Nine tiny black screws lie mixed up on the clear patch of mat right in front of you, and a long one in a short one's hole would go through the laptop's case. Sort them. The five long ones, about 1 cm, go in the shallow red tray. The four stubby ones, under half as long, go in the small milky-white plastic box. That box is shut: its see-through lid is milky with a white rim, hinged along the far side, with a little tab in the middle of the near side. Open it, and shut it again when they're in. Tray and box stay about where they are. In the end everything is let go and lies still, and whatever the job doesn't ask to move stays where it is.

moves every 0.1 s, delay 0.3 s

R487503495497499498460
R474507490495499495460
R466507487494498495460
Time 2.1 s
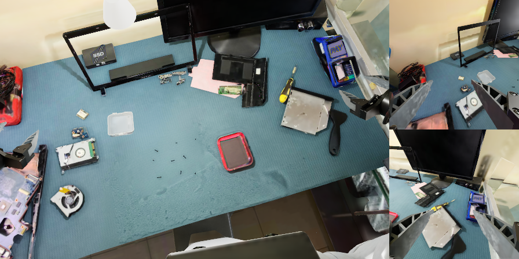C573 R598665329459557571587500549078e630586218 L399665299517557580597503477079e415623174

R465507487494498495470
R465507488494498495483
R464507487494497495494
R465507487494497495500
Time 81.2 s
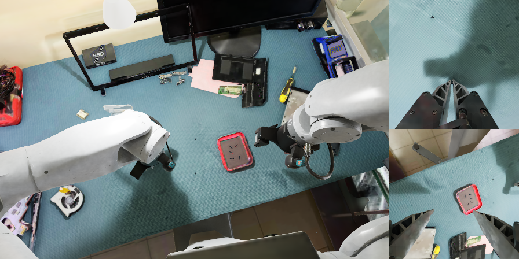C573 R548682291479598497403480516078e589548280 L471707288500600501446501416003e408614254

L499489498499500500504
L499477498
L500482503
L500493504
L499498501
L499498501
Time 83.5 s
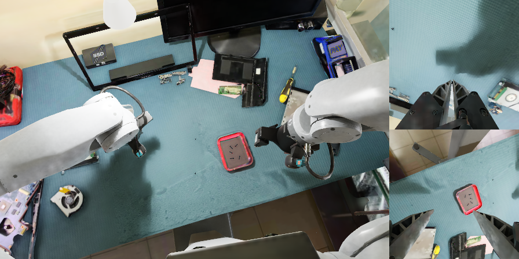C573 R548682291479598497403480516078e589548280 L456698306499598520420511441003e402605248

L490507506
L492514503
L494515501
L496513500
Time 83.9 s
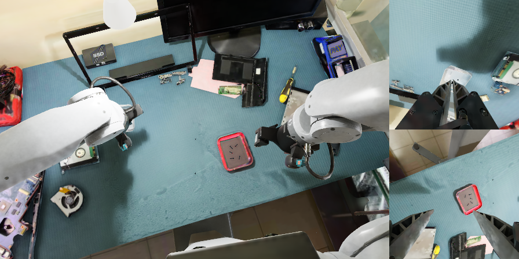C573 R548682291479598497403480516078e589548280 L449696314498596528413512453003e400603246

L497511500
L498509500
L498508500
L498508499e501507498
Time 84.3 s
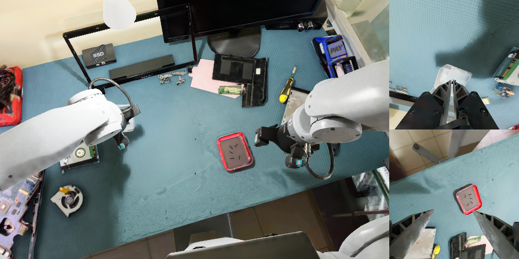C573 R548682291479598497403480516078e589548280 L447701315498596528413512453003e401604246

L498508499e501507498
L499507499
L499505500
L500503500
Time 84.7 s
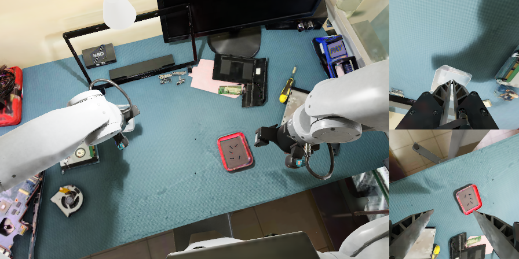C573 R548682291479598497403480516078e589548280 L446703316498596528412512453003e401606247

L500502500
L501502499
L501502499
L501502499
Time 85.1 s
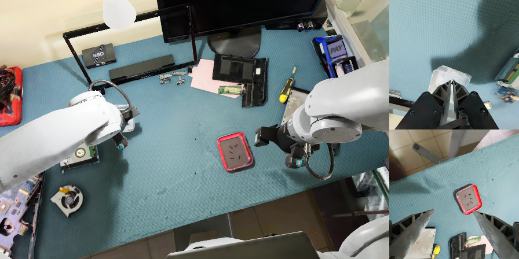C573 R548682291479598497403480516078e589548280 L445705316498596528413512453003e401606246

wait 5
L500499500500500500514
L500499500500500500509
L500485496500500500508
L501472492
L511478491499503501500
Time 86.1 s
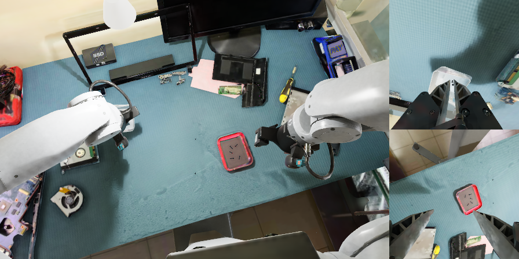C573 R548682291479598497403480516078e589548280 L445705316498596528412512453009e401606246

L523491488497508502500
L530498485496510501500
L530499485496510501500
L528500484496510502500
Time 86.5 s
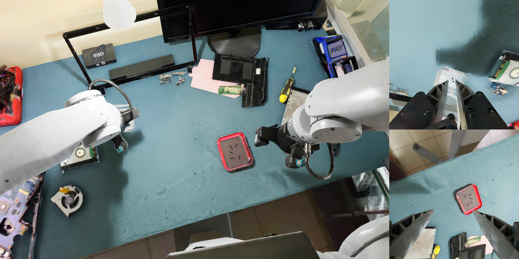C573 R548682291479598497403480516078e589548280 L448698312497597526411509456014e400604245

L529501483496510501500
L529502483495511501500
L528502483495511501500
L529502483496510501500e511511512
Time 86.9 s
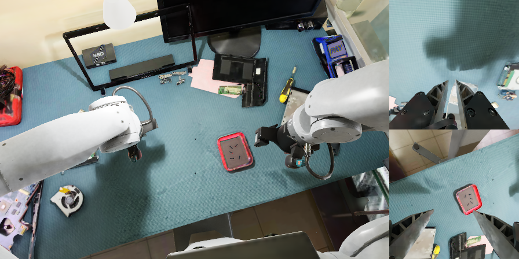C573 R548682291479598497403480516078e589548280 L460699305498598520405505468014e403606250

L528502482496510501500e512511512
L530502482496510500500
L529502483495510500500
L529503481495511500500
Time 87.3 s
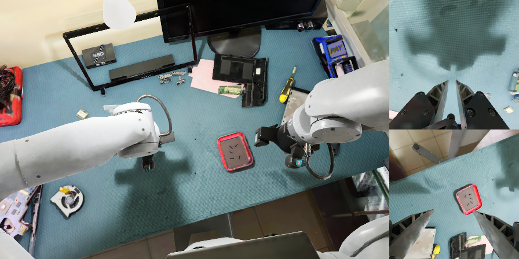C573 R548682291479598497403480516078e589548280 L470700298498599514402501483014e407608256

L528503483496510501500
L528503481495510500500
L527503482495510500500
L515502490498506500500e512495514
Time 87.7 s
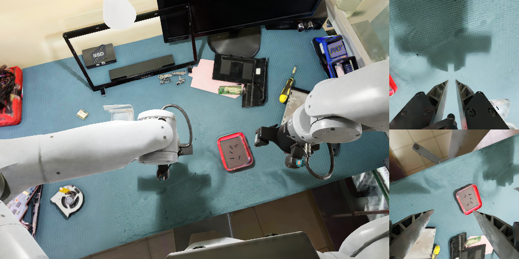C573 R548682291479598497403480516078e589548280 L482701291499600508400500497014e413611261

L514501491499504500500e511494513
L513500492499503501500
L516500491499503500500
L512501492499502500500
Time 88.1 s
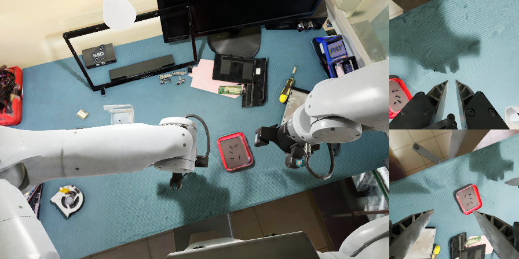C573 R548682291479598497403480516078e589548280 L491702284500600503400500508014e419612267

L510501493499502500500e510495509
L507501494e509492510
L505500498500501501500
L504500498
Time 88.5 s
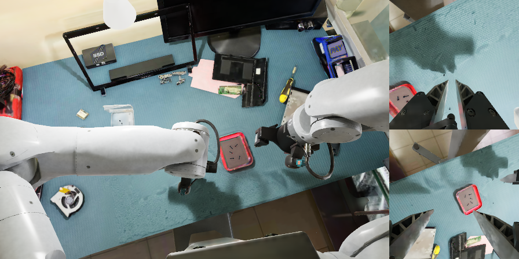C573 R548682291479598497403480516078e589548280 L497702281500600501401500512014e424613270

L504500499500501500500
L504500498
L504500497499501500500e506493507
L503501497e507492507
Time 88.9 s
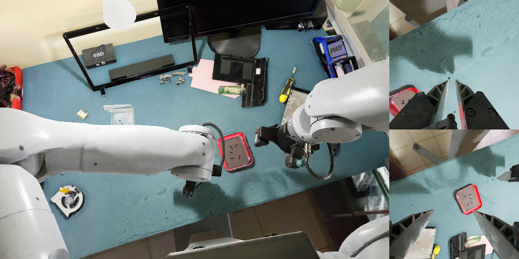C573 R548682291479598497403480516078e589548280 L499702279500600501401500514014e427611273

hold
hold
hold
hold
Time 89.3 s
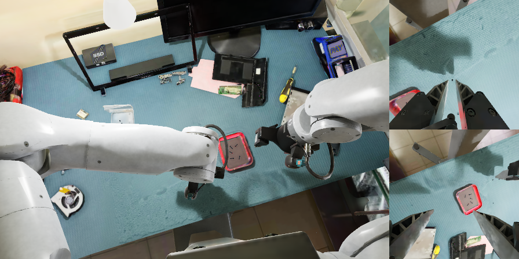C573 R548682291479598497403480516078e589548280 L501703278500600500401500515014e428610274

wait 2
L500503501
L500507501
L500508501
L500507499
L500506499
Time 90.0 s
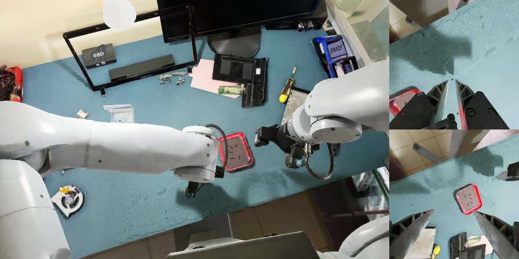C573 R548682291479598497403480516078e589548280 L500703279500600500401500515014e429610275

L500505499
L500505499
L500506499e503498502
L500505499e503498503
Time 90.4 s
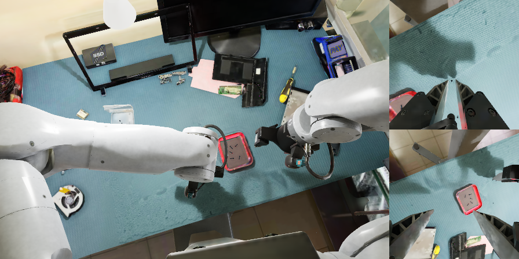C573 R548682291479598497403480516078e589548280 L500706279500600500401500515014e429611275

hold
hold
hold
hold
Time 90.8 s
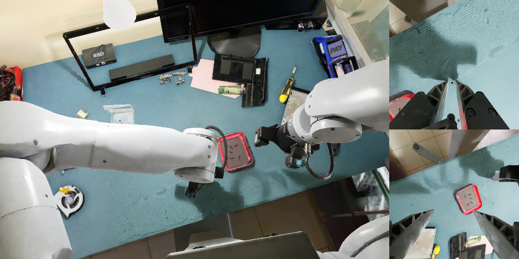C573 R548682291479598497403480516078e589548280 L501707279500600500401500515014e430610275

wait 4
L499501500500500500495
L499501500500500500495
L499501501500500501493
L498501500500500501494
L498501500500500500495
hold
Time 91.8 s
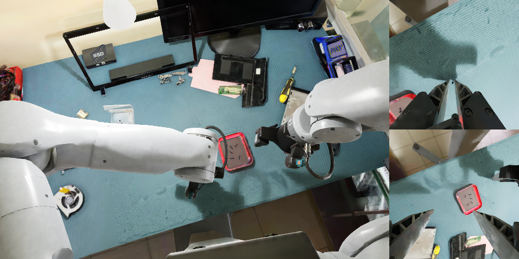C573 R548682291479598497403480516078e589548280 L501707279500600500401500515008e430610275

hold
hold
L499501500500500500504
L499489500
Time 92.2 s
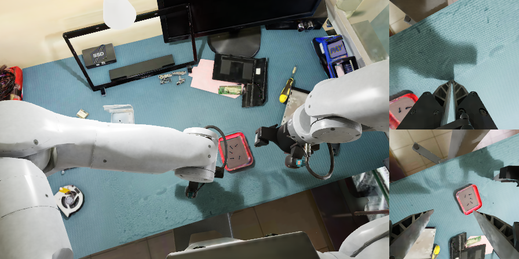C573 R548682291479598497403480516078e589548280 L501707279500600500401500515001e430610275

L499477499
L500482502
L501493502
L500499500
hold
L489498508502500500500
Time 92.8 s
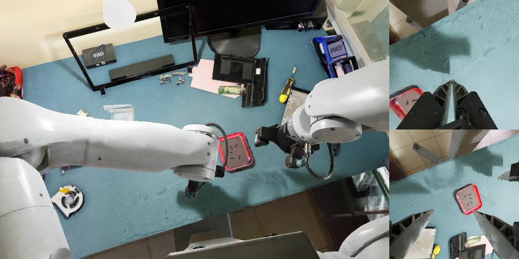C573 R548682291479598497403480516078e589548280 L501702279500600500401500515001e429607275

L478497516504499500500
L471497519504498501500
L471497518504499501500
L471496518505499501500
L471497518504498501500
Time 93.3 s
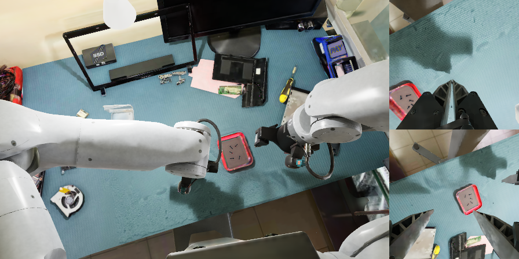C573 R548682291479598497403480516078e589548280 L495701283500600503401500515001e425605273

L472497518504499500500
L471497519504499500500
L470497518504498501500
L470497519505498501500
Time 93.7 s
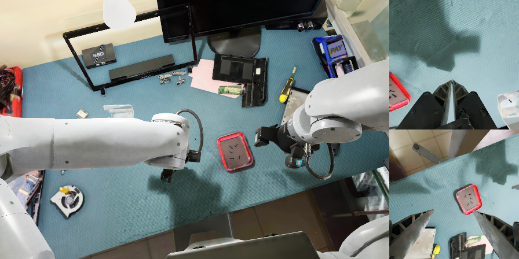C573 R548682291479598497403480516078e589548280 L485700291500600510401498513001e417601268

L471497518504498501500
L471497518504498501500
L471497519504498500500
L470497518504498500500e487500482
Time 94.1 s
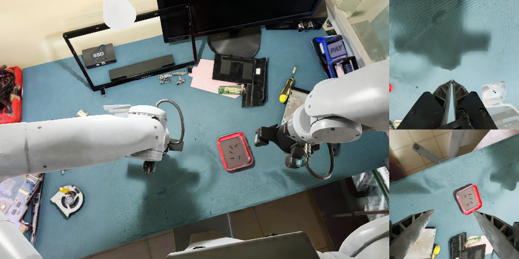C573 R548682291479598497403480516078e589548280 L474699299499599516401497512001e411598263

L470497518504498501500e488501482
L472498517504498500500
L472497518504499500500
L473497517504498501500
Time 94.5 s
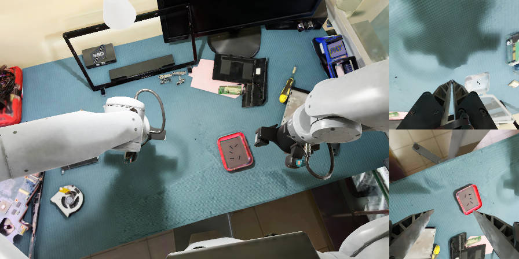C573 R548682291479598497403480516078e589548280 L463697307499598522401496510001e406597257

L481498511503498501500
L488506505
L491512503
L492515501
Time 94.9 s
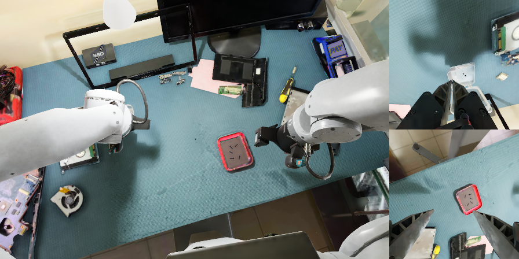C573 R548682291479598497403480516078e589548280 L453696314498596527400496508001e403596252

L494513500
L495510500
L496508500
L497506500
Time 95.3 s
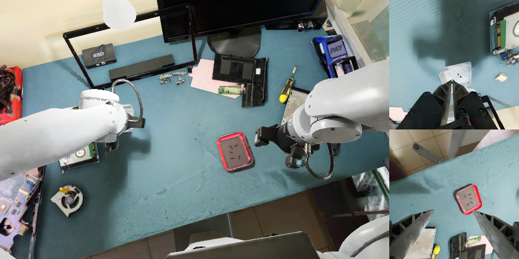C573 R548682291479598497403480516078e589548280 L450700316498596528400496508001e403597252

L498506500
L498506500
L498506500
L498505500
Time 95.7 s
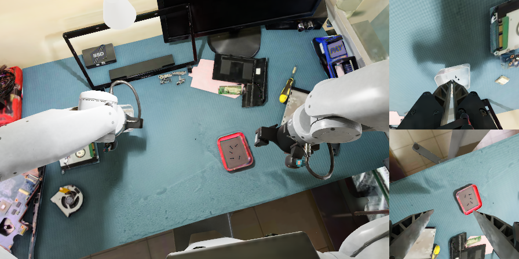C573 R548682291479598497403480516078e589548280 L448703317498596528400496507001e403598252

L499504499
L499502499
hold
hold
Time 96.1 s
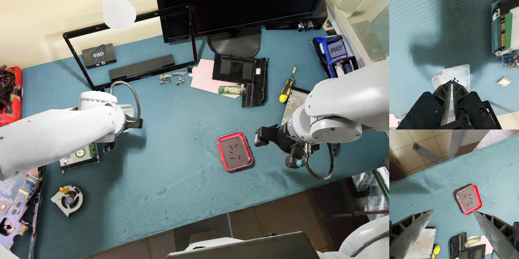C573 R548682291479598497403480516078e589548280 L447704317498596528400496507001e403599253

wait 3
L500500499500500500514
L500499499500500500510
L500486495500500500509
L500473492
